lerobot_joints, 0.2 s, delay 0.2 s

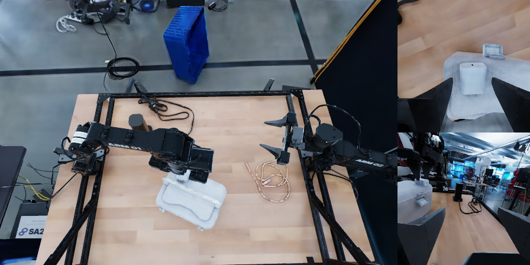R joints -15 1 1 0 -1 -10, 68 -227 194, 27 96 -3, 95 -27 17, 80. L joints -9 115 116 -87 -1 -80, -65 71 189, 1 -4 -100, -33 -94 4, 57. Camera -261 16 923, 42 0 -91, -2 -100 0
{"right_j1.pos": -15.0, "right_j2.pos": 1.3, "right_j3.pos": 0.7, "right_j4.pos": -0.2, "right_j5.pos": -0.8, "right_j6.pos": -10.2, "right_grip.pos": 100, "left_j1.pos": -9.2, "left_j2.pos": 115.5, "left_j3.pos": 115.7, "left_j4.pos": -86.7, "left_j5.pos": -0.9, "left_j6.pos": -80.1, "left_grip.pos": 71}

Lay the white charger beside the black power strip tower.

{"right_j1.pos": -15.0, "right_j2.pos": 1.3, "right_j3.pos": 0.7, "right_j4.pos": -0.2, "right_j5.pos": -0.8, "right_j6.pos": -10.2, "right_grip.pos": 100, "left_j1.pos": -9.2, "left_j2.pos": 116.5, "left_j3.pos": 112.5, "left_j4.pos": -84.2, "left_j5.pos": -0.8, "left_j6.pos": -80.6, "left_grip.pos": 19}
